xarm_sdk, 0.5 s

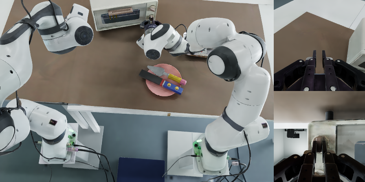R 668 -44 74, 93 3 -37, -3 100 1, 13. L 479 367 258, 67 47 -58, 57 -82 0, 15. Camera -223 -1 1111, 38 1 -92, 7 -100 2
right.set_servo_cartesian([667.9, -43.9, 73.6, 178.7, 68.3, -179.7])
right.set_gripper_position(124)
left.set_servo_cartesian([479.0, 367.2, 257.6, 179.6, -54.8, 35.3])
left.set_gripper_position(150)

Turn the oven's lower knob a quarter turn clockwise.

right.set_servo_cartesian([667.9, -45.8, 72.6, 159.7, 66.5, -200.8])
right.set_gripper_position(0)
left.set_servo_cartesian([478.7, 367.5, 257.6, 179.5, -54.8, 35.4])
left.set_gripper_position(153)
